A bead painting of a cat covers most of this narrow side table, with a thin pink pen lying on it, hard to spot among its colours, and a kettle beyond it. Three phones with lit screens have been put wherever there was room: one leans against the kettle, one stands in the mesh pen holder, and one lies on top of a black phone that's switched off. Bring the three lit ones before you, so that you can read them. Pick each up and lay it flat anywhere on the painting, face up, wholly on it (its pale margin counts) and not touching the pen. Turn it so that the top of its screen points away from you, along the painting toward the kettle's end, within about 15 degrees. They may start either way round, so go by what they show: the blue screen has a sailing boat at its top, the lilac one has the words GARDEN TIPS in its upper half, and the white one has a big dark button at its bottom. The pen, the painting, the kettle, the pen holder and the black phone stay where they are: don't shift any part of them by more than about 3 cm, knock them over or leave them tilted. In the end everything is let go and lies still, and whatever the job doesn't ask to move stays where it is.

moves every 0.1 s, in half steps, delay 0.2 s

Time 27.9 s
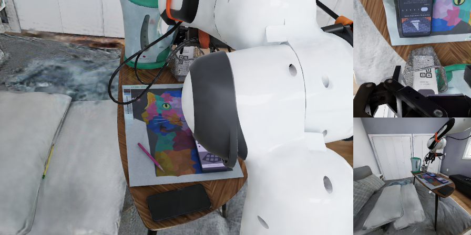C544 R526633465494589545400498491089e533555319

R495506585549500498500
R503514571540500494500
R506516550527500490500
R509516535516498490500
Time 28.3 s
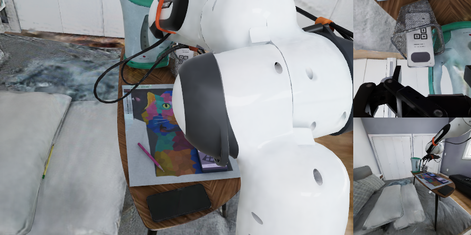C544 R523631476492576565400495493089e531556321

R509512525510496490500
R510510518506496491500
R510508516506496491500
R508508517506496491500
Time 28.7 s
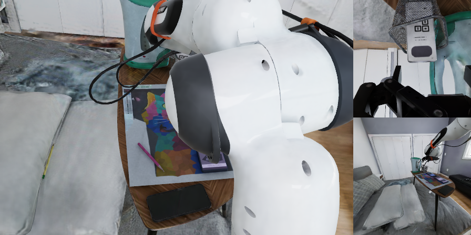C544 R523632478493574567400496493089e530557323

R505510515505498493500
R504510511503498495500
R502506510
R499500506
